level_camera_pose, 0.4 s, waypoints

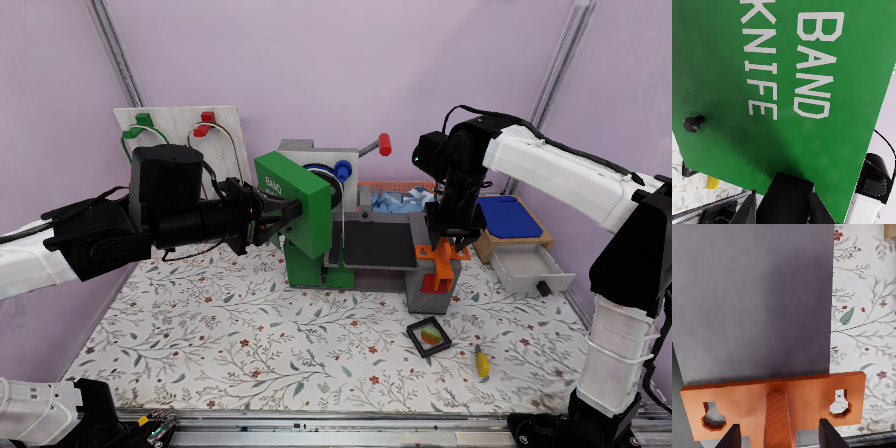R 218 454 473, 3 100 9, 100 -2 -7, 45. L -91 323 420, 72 34 61, 24 -94 24, 33. Camera 647, -1 64 77, 100 1 0
R555614368503600509600498493045 L477581355572534561524406524033

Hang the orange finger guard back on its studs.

R555615368502600508600498494000 L491581360557530576517405524030
